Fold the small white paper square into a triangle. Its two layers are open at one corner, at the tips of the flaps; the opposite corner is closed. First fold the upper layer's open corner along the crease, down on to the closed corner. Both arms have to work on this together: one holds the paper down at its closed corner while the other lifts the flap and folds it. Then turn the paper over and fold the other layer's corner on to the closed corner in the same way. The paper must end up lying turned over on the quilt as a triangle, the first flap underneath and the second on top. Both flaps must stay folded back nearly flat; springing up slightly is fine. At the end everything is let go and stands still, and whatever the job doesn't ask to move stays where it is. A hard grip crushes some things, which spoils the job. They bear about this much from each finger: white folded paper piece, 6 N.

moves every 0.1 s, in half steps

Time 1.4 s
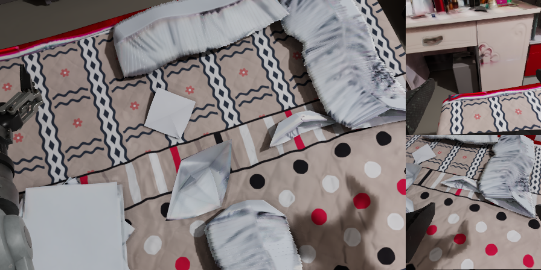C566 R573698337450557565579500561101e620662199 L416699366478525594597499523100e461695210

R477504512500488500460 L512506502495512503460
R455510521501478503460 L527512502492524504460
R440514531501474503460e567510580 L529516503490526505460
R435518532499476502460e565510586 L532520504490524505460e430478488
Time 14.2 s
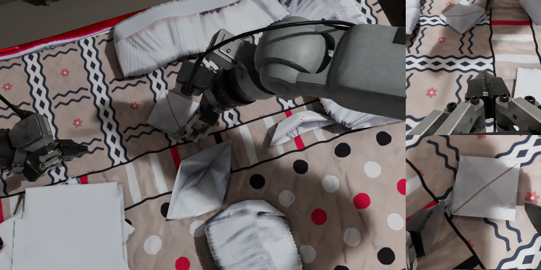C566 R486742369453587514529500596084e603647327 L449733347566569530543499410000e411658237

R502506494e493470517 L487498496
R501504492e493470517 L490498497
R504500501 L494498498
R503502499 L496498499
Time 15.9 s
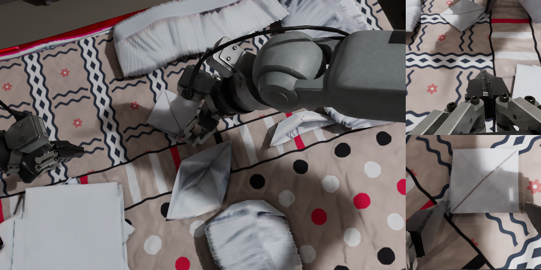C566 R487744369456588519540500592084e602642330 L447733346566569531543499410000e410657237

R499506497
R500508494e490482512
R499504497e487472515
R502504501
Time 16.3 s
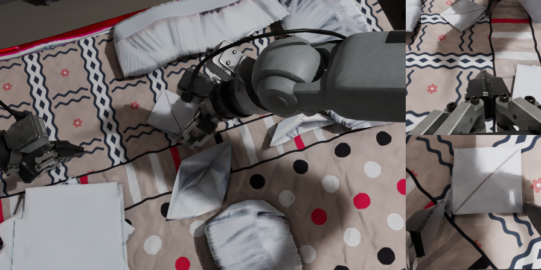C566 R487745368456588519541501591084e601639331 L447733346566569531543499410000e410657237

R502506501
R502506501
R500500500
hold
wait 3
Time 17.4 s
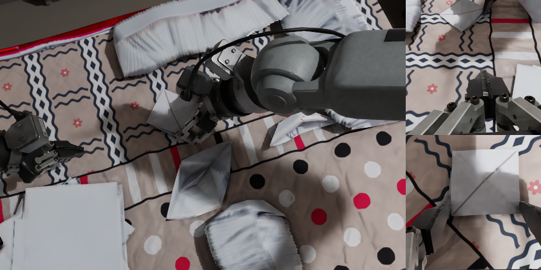C566 R486745369456588520541500591074e600639332 L447733346566569531543499410000e410657237

R501504496
R501502498
R501502498
R501502498
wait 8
R501500498
R501496498
R501492498e494472513
R499482502e491462514
R499474510
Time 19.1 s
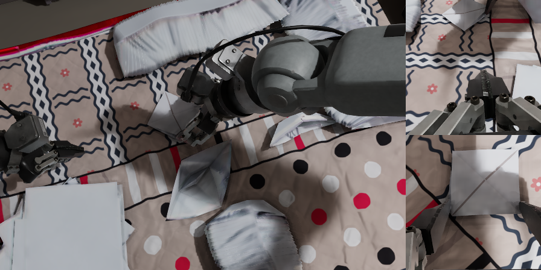C566 R487744368456588519541501591074e599635333 L447733346566569531543499410000e410657237

R494476513
R497486510
R500492506
R500492506
R498492506
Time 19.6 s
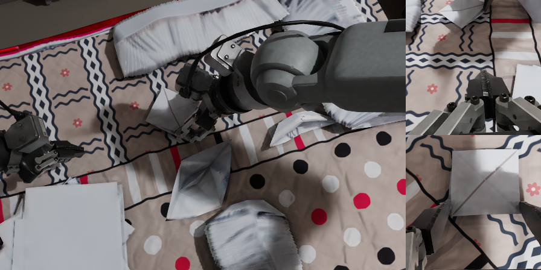C566 R486742368456588519540501591074e599634334 L447733346566569531543499410000e410657237

R498494506
R498496506
R499496504
R499498502
hold
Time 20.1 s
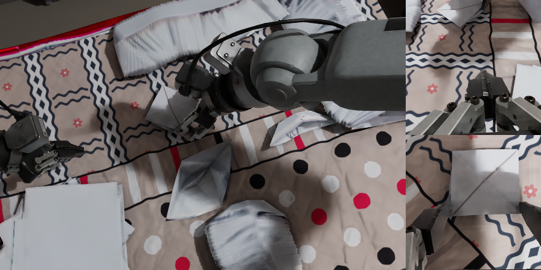C566 R486742369456588519540500591074e600633333 L447733346566569531543499410000e410657237

hold
R491486501502492513500
R481472500506482527500
R479468502507480532500
R472466495505480531500
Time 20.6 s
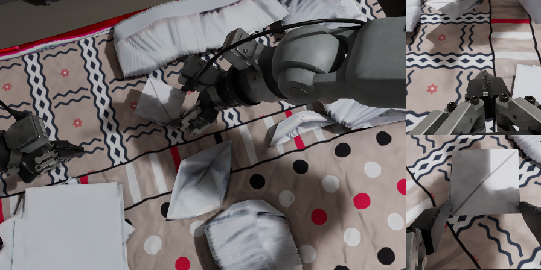C566 R481734369438577516529503596074e604633332 L447733346566569531543499410000e410657237

R461466496505480531500
R458466501507480530500
R449470503507480530500
R442470503507480532500
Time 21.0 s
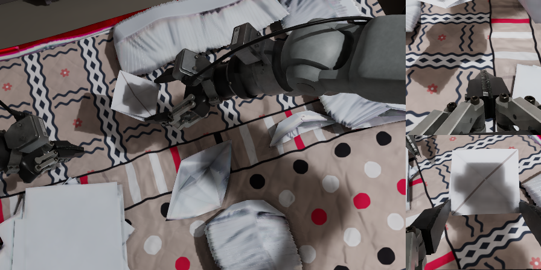C566 R470726368420559508513504599074e603636332 L447733346566569531543499410000e410657237

R442480505505480531500 Le493488502
R446488506505480529500 Le492486504
R451494508507482530500e452558491 L496504499
R460498508507482530500e446564485
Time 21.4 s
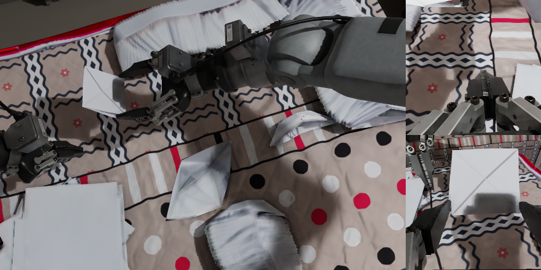C566 R460721367409542498498501600074e595643332 L447733346566569530543499410000e409656237

R482506509545474518500
R500510513586468508500
R503502505597462506500
R499500497597460506500e495496503
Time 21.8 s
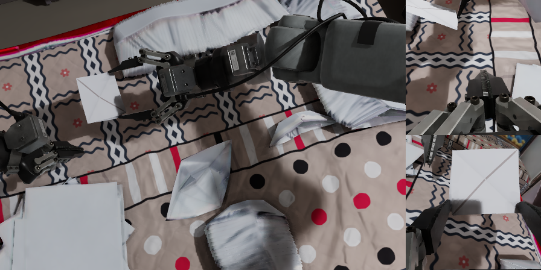C566 R458722368406535495478452585074e589645332 L447733346566569530543499410000e409656237

R499500497597462506500e503504499
R500498500601462507500
R499496496604458508500
R498496493607456507500
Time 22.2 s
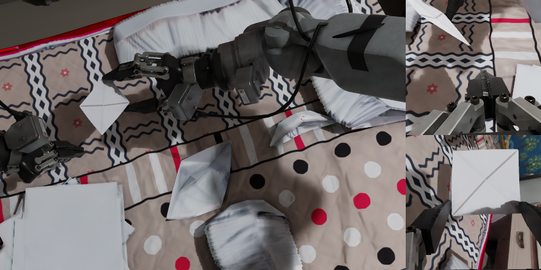C566 R458723367407536495464409519074e589643333 L447733346566569530543499410000e409655237

R500498494609456505500
R499498491607456507500e505490504 Le493490502
R501498492601458505500e506494502 Le493488502
R501500496597462506500
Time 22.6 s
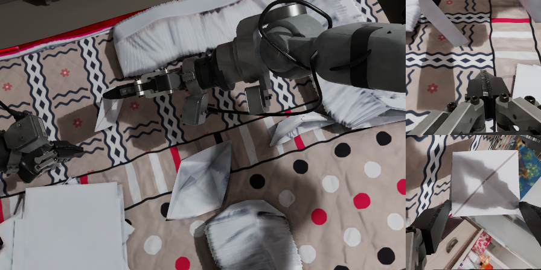C566 R459724367407536495474425439074e590641334 L447733346566569531543499410000e409654237

R500498494597462506500
R500502494597460506500
R500504494597460504500
R501506496597462504500
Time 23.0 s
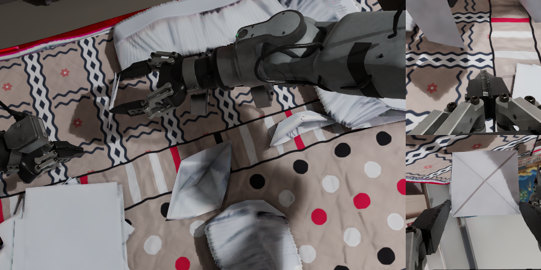C566 R459724368407536495500486401074e588637335 L447733346566569530543499410000e409654238

R504522495554472507500e487518496
R509542492512482508500e478554484
R527544507499494504500
R540528513
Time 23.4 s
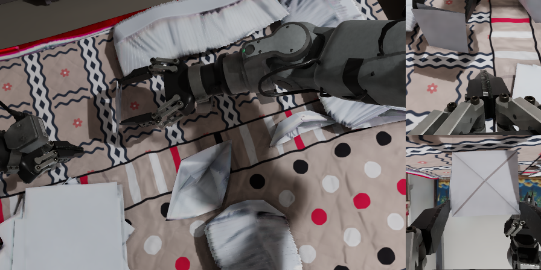C566 R461730366406533488512500401074e586642334 L447733346566569530543499410000e409654238

R542512513
R542512507
R539516502504500493500e533502494
R537516501510500488500e537492495
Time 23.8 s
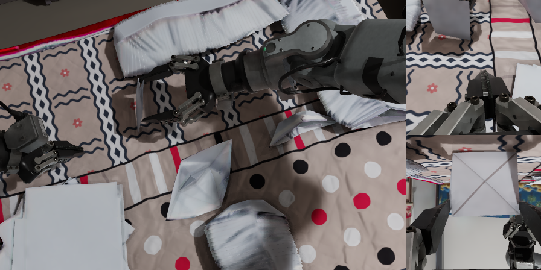C566 R470732369407536490512503401074e591641333 L447733346566569531543499410000e409654238

R529512501511502485500 L508504509
R528518498511502478500 L516510516500496500500
R526524498512500476500 L528516524
R523528495511500478500 L533520523500496500500
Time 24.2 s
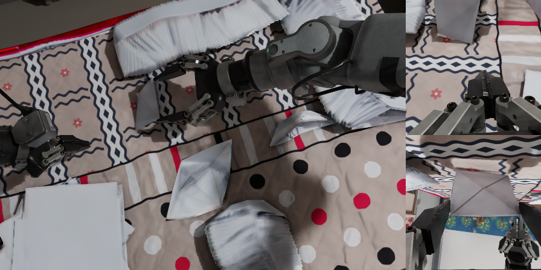C566 R475736370413550495511510401074e596636334 L450735350565569533545500411000e410655239

R513518494509500486500 L525516514
R508514494508500488500 L518514508
R509518499509500486500 L517514512498498499500
R509518497509500486500 L521514513
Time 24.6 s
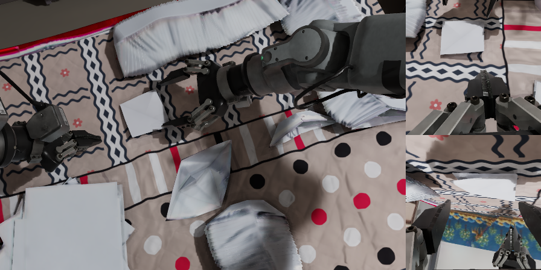C566 R478739370419558500511515402073e596633335 L453737353564569534547499412000e412657242

R507514498507502490500 L515512511
R504508495504500493500 L509508505
R506508495504500493500 L507508504500498500500
R504508499504502493500 L508508507
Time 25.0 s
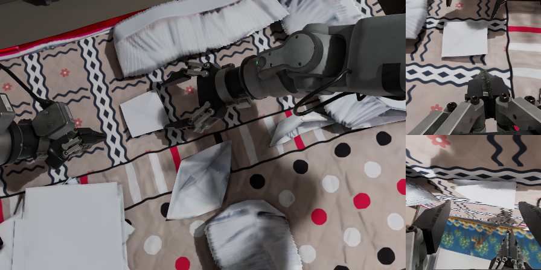C566 R478741370422562503511518402073e596631335 L455738354564569534548499412000e413658243

R505510497505502491500 L513508506
R505510497505500491500 L515508507500498500500
R503506497504500493500 L509508505
R501506496 L508506501
